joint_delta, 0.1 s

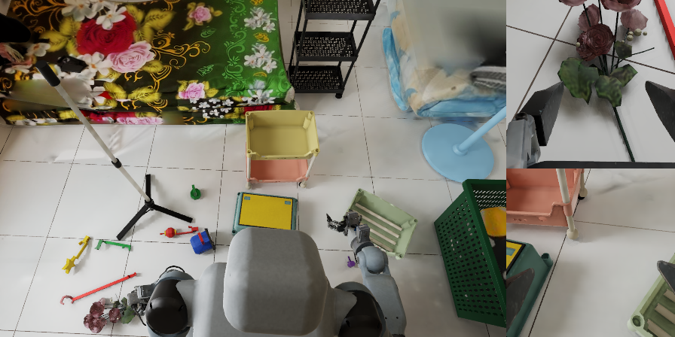R joints -94 55 38 106 28 -19 -13, 429 -329 241, 79 21 -57, 26 -97 0, 101. L joints 104 -82 -42 -102 -66 -26 -76, 15 513 107, -24 67 -71, 94 35 0, 71. Camera -48 40 1535, 45 1 -89, 6 -100 2

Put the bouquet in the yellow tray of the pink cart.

L491538486553420493540499
